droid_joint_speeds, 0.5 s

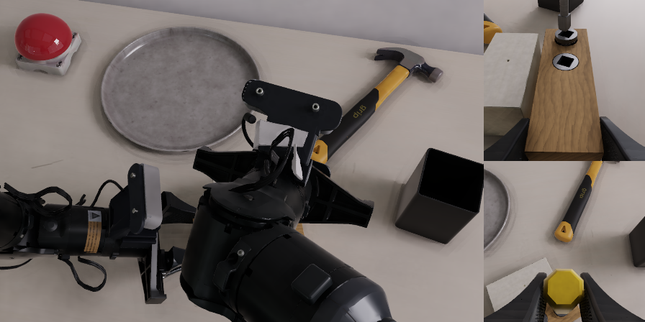R joints 48 103 -75 -49 57 90, 350 -60 190, 68 -14 -72, -19 -98 1, 24. L joints -19 122 -39 60 -55 -15, 312 41 43, 30 -83 -48, -94 -35 1, 48. Camera 92 -52 632, 50 9 -86, 19 -98 0

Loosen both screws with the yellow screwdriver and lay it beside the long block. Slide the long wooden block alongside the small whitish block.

[0.00, 0.00, 0.01, -0.01, -0.01, 0.02, 1.00, 0.00, 0.00, 0.00, 0.00, 0.00, 0.00, 0.95]
